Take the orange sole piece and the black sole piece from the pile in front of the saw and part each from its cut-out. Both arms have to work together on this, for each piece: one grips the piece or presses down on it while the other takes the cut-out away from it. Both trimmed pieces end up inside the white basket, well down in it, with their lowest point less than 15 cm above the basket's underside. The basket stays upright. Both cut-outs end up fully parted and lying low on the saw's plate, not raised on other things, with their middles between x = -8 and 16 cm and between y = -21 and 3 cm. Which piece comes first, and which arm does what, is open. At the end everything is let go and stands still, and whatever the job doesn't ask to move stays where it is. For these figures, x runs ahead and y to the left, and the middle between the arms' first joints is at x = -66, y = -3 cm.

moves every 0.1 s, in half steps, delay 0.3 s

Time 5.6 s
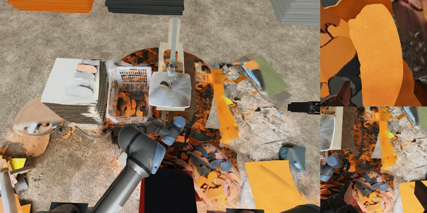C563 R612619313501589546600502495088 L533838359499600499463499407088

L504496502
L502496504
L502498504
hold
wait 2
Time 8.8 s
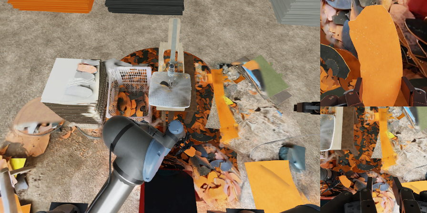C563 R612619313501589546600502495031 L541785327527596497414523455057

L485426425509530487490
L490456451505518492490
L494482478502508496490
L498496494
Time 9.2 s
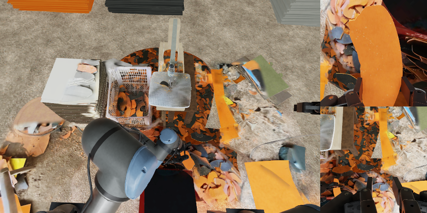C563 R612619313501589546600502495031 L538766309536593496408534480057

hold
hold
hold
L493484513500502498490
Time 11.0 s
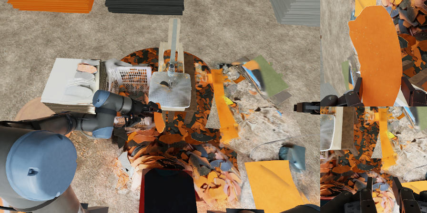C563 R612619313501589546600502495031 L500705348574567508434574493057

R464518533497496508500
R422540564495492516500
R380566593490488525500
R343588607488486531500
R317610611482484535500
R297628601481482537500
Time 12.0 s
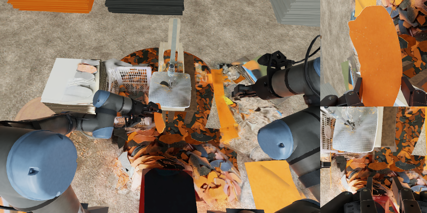C563 R565647342466589531594534507031 L500705348574567508434574493057

R330646484472482532500
R358632470474484528500
R387610462475486522500
R419584466481490517500
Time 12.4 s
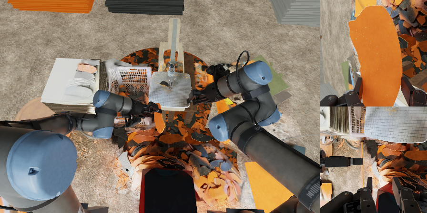C563 R529675345443582510582556510031 L500705348574567508434574493057

R454550473489494511500
R481522487494498504500
R496506496
hold
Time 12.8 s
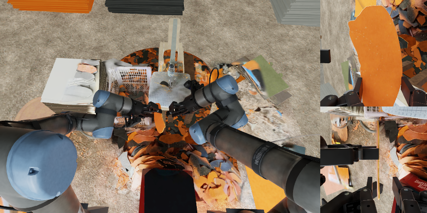C563 R512692339434575496574567508031 L500705348574567508434574493057

hold
hold
hold
R480518499
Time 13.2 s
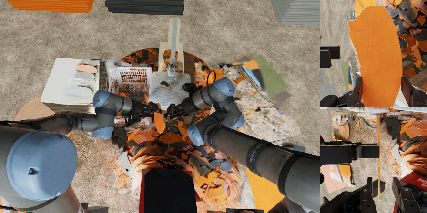C563 R512692338433574495574567507031 L500705348574567508434574493057

R446552498
R431566495
R456544495
R488512499
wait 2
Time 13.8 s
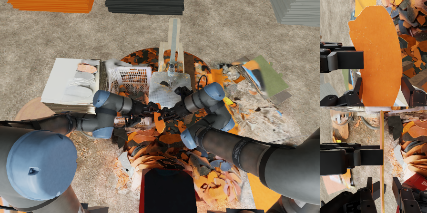C563 R503701338433574495574567507031 L500705348574567508434574493057

hold
R500500500500500500470
R502500500500500500470
R502500500500500500470
R502500500500500500486
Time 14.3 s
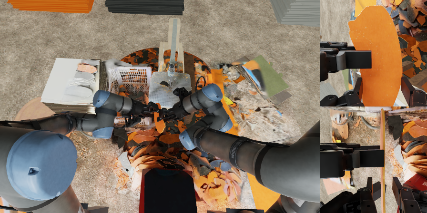C563 R503701338433574495574567507030 L500705348574567508434574493057

hold
hold
hold
hold
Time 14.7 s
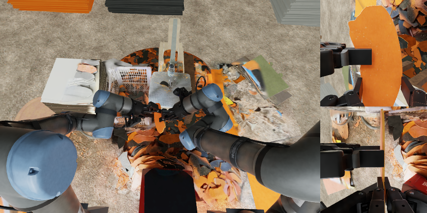C563 R503701338433574495574567507003 L500705348574567508434575493057

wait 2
R496498500
R494494500
R490492499
R488488499
R484486499
R484486499
R490494499
R494496500
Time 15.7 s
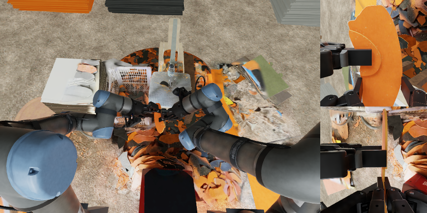C563 R502700338433574495574567507003 L500705348574567508434574493057

hold
hold
hold
hold
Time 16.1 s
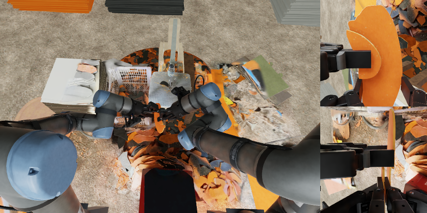C563 R500699338433574495574567507003 L500705348574567508434574493057

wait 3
R524474504
R569424507
R589402506
R558434502
R518480501
hold
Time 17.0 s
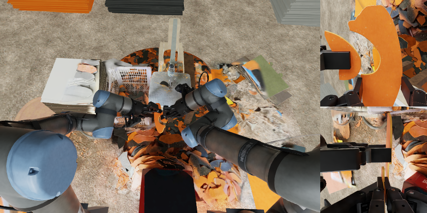C563 R510688338433574495574567507003 L500705348574567508434574493057

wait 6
R508514528500502498497
R527552596501508492497
R561606676501514486497
R594648718499518482497
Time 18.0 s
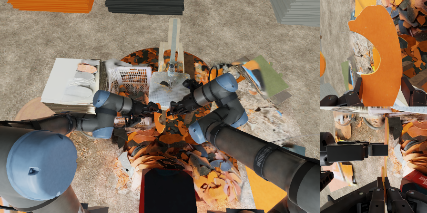C563 R512686339433574495574567507003 L500705348574567508434574493057

R611658703497518484497
R590620638497512488497
R547562563500506494497
R511516515
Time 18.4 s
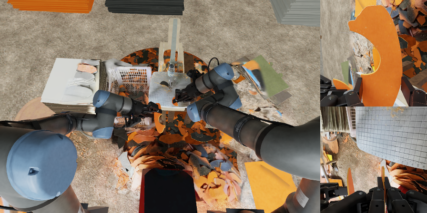C563 R526709373440580501580560499003 L500705348574567508434574493057

hold
hold
hold
R500498500500500500540
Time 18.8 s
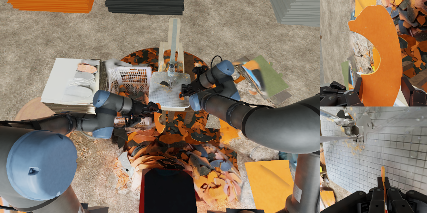C563 R532716381443582502582558497003 L500705348574567508434574493057

R502494500500500500540
R506484500500500500540
R508476499500500500540
R510470499500500500540
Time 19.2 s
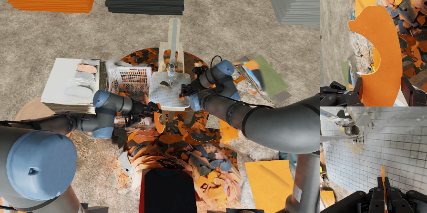C563 R532716381443582502582557497016 L500705348574567508434574493057

R510468501500500500540
R512464501502500500533
R512464501502500500520
R508476499500500500507
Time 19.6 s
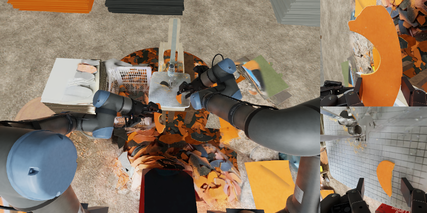C563 R534712381443582502582557497068 L500705348574567508434574493057

R504490500
hold
hold
hold
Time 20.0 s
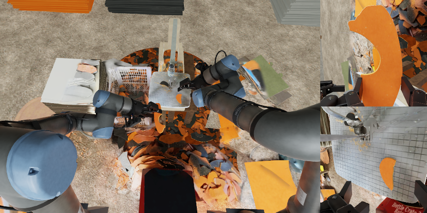C563 R535708381443582502582557497087 L500705348574567508434574493057

L494502506500500504490
L483510521501500512490
L467520544502498524490
L448524564502498534490
L429526577501496542490
L410522583502498550490
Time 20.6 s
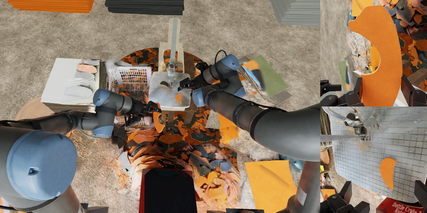C563 R535708381443582502582557497087 L498707352569571508429570493057

L394512588502498556490
L384498585502500560490
L377480581500500560490
L377466571498502560490
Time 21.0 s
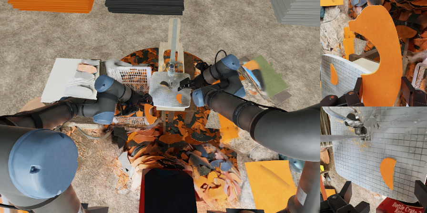C563 R535708381443582502582557497087 L482711366545589510411546492057

L380452563498504556490
L391446550498504550490
L407446539499504542490
L430454527498502532490
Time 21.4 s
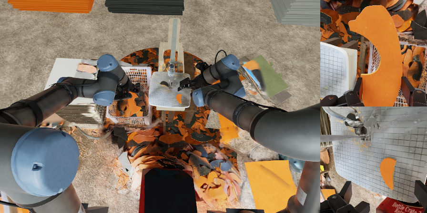C563 R535708381443582502582557497087 L460705380509599510401510493057

L457470517499502520490
L482486507499500508490
L496498500
hold
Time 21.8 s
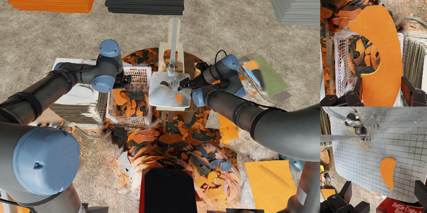C563 R535708381443582502582557497087 L446697386487599509401488495057

hold
hold
L500504506
L502518522
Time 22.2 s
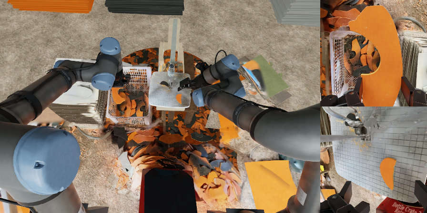C563 R535708381443582502582557497087 L445697386487599509401487495057

L505536548498502502490
L507560572
L508582590498502504490
L511608601498502502490
L512630611496502504490
L512654613496504504490
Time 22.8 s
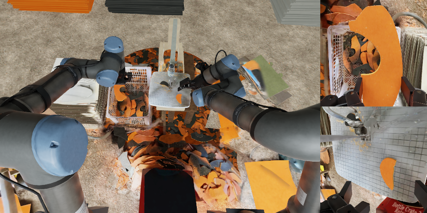C563 R535708381443582502582557497087 L446704395486599508401486495057

L510676608496504504490
L509696596496504504490
L508712582494502504490
L505722566494502504490
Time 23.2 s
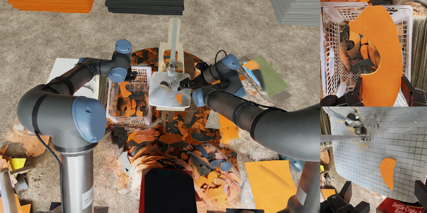C563 R535708381443582502582557497087 L448733418483598506401483498057

L503728546496504504490
L500726526496504504490
L499718508496504504490
L498704494496502504490
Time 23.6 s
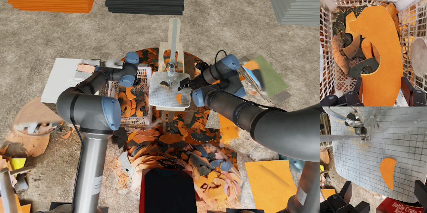C563 R535708381443582502582557497087 L449772431481598504402481500057

L497686480496504502490
L494660474
L494630472498502502490
L494596476
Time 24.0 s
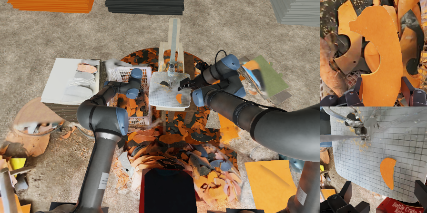C563 R535708381443582502582557497087 L449810431479598502402478502057

L497558484
L499526490
L500506498
hold
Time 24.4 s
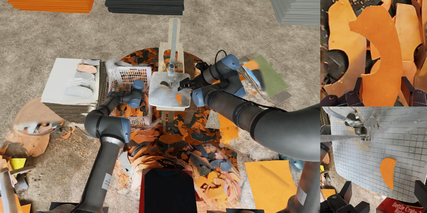C563 R535708381443582502582557497087 L448830426478597501403478503057

hold
hold
L500498500498502500519
L500496500498502500519
L500486500498500500519
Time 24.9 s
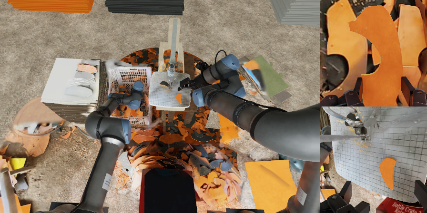C563 R535708381443582502582557497087 L448830426478597501403478503057

L500478500500500500508
L500466502
L502462504
L502474504
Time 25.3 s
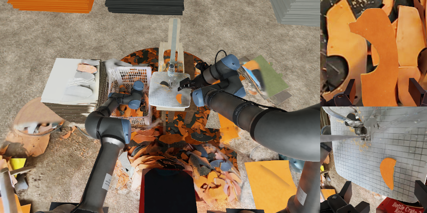C563 R535708381443582502582557497087 L448829425478597500403478504075

L502474504
L500470504
L500474504
L500484504
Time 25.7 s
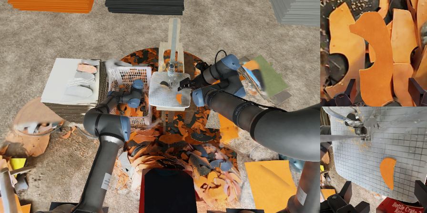C563 R535708381443582502582557497087 L448825426478597500403478504075

L500494504
hold
L500494504
L500494504
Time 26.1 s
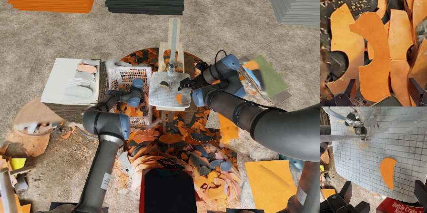C563 R535708381443582502582557497087 L448822426478597500403478504075

L500496504
hold
hold
hold
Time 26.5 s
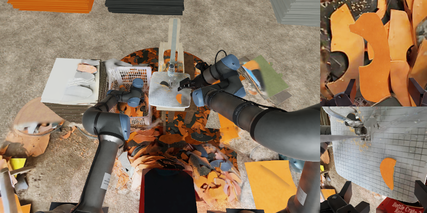C563 R535708381443582502582557497087 L448821426478597501403478504075

hold
L500490500
L502458506
L503410512
L505364514500500498500
L504326506500500496500
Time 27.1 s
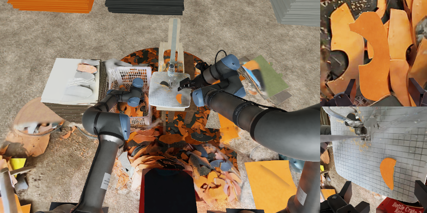C563 R535708381443582502582557497087 L448819426478597501403478504075

L504298494
L498280478500500496500
L497274458500500496500
L496278438500500494500
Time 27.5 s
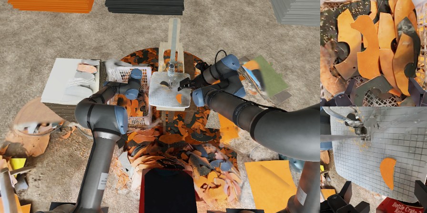C563 R535708381443582502582557497087 L448790428479598500402479504075

L492290422
L492310412502500496500
L491336408
L492368414500500496500
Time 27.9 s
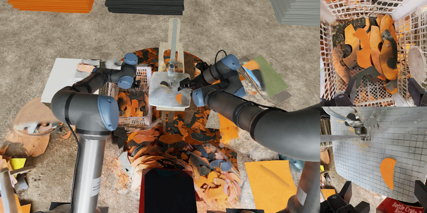C563 R535708381443582502582557497087 L448750418482598500402482504075

L493404430
L495444454
L498476478
L500496494
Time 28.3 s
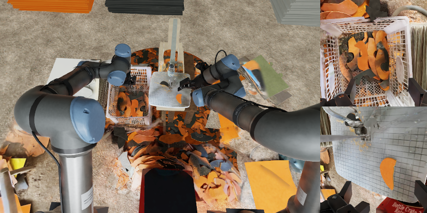C563 R535708381443582502582557497087 L446724403484599500401484504075

hold
hold
hold
R518502493502498500500
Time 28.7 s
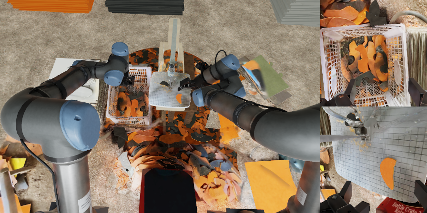C563 R535708381443582502582557497087 L446721400484599500401484504075

R558506476508492495500
R609512450513484491500
R643516426519478487500
R648520413517478487500
R628518415515480489500
R586514440510486493500
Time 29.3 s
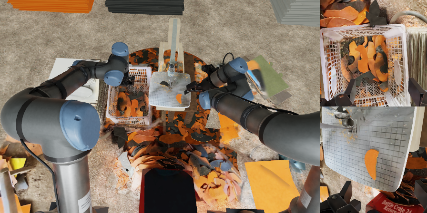C563 R551709374446584503584553507087 L446721400484599500401484504075

R540506469506492498500
R510502493
hold
hold
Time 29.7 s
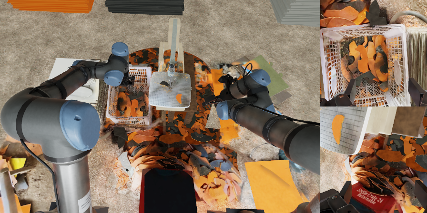C563 R569712362450587504586548520087 L446721400484599500401484504075

hold
R500512502502498498500
R503544512506490494500
R506594524513478485500
R506642534521466478500
R511680535528458472500
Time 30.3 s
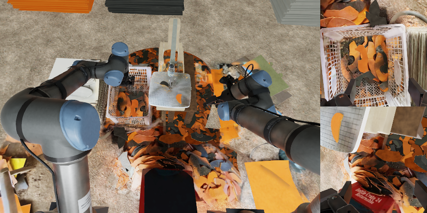C563 R569714362451587505586547522087 L446721400484599500401484504075

R516710531530450468500
R524732520531444464500
R528742504529438460500
R537740485529436458500
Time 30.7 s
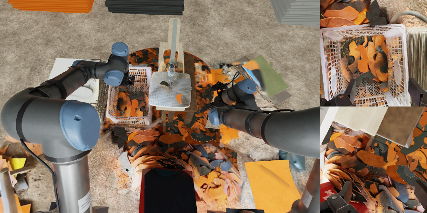C563 R571744369464593509583527549087 L446721400484599500401484504075

R544730467527436456500
R551712450523440458500
R552688440519444459500
R554658436515450463500
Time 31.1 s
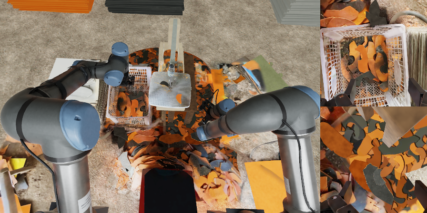C563 R577787368484597517560496580087 L446721400484599500401484504075

R550624438512458469500
R540590449508468475500
R526554466503480486500
R511524483501492492500
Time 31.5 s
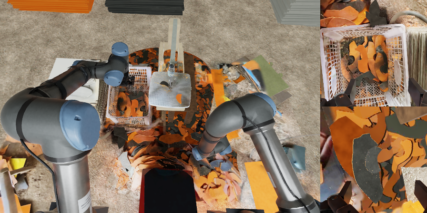C563 R587817357501597525527476593087 L446721400484599500401484504075

R504506496
hold
hold
hold
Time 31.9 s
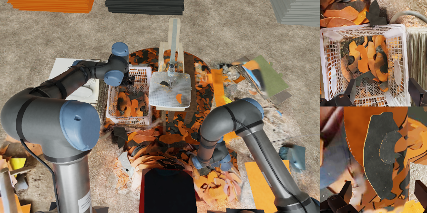C563 R590823353505596527518472594087 L446721400484599500401484504075

hold
R500510500496500500500
R500530504486498501500
R501552510476498504500
R503564514468500506500
R505562514467500508500
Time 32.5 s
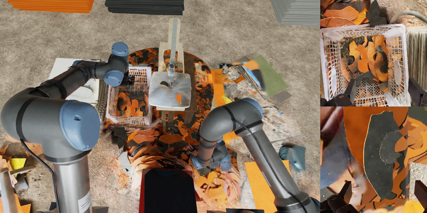C563 R590825353505597524518475595087 L446721400484599500401484504075

R505548512469500508500
R505530508478500506500
R502512502490502503500
hold
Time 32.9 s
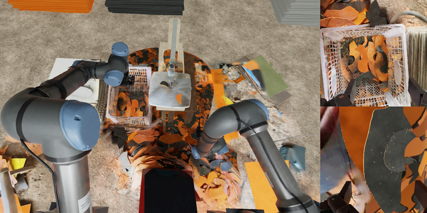C563 R591836355501600504518495598087 L446721400484599500401484504075

hold
hold
hold
R500500500500500500462 L500500500500500500460
